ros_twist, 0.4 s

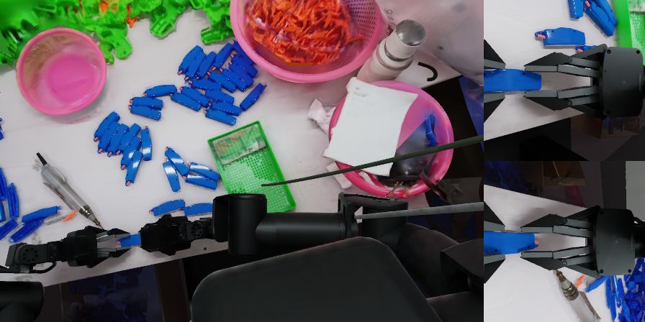R 171 263 24, 3 82 -57, 100 -4 0, 24. L 174 322 25, -3 -71 -70, -100 4 0, 25. Camera 153 27 886, 19 -4 -98, -19 -98 0

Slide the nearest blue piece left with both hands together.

right_twist: {linear: {x: 0.001, y: -0.001, z: -0.001}, angular: {x: -0.02, y: 0.00, z: 0.00}}
right_gripper: {position: 0.045}
left_twist: {linear: {x: -0.001, y: -0.001, z: -0.002}, angular: {x: 0.00, y: 0.00, z: 0.01}}
left_gripper: {position: 0.044}
